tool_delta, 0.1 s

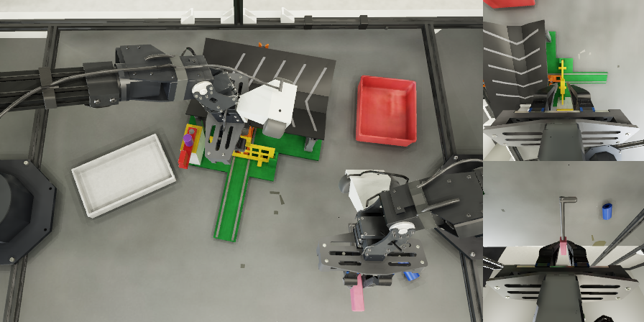R 184 672 8, -1 93 -37, 100 1 -1, 16. L -1 671 255, 29 95 -6, -20 -1 -98, 29. Camera 780, 0 95 30, 100 0 0

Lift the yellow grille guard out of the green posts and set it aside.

R500500500500500500484 L500500500500500500497
